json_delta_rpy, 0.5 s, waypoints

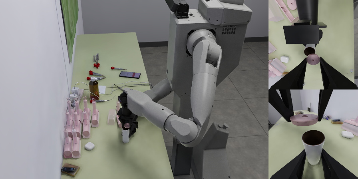R 419 171 47, 38 90 -23, 92 -39 -1, 42. L 411 184 140, -1 -1 -100, -91 41 0, 38. Camera 516 1581 1347, -9 -82 -56, -99 10 0

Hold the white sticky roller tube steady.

{"right": {"position": {"x": 1.0, "y": 1.4, "z": 1.0}, "rotation": {"roll": 0.1, "pitch": 0.0, "yaw": 0.0}, "grip": 0.40}, "left": {"position": {"x": 15.0, "y": -7.6, "z": -11.4}, "rotation": {"roll": 0.0, "pitch": -0.6, "yaw": 0.6}, "grip": 0.37}}
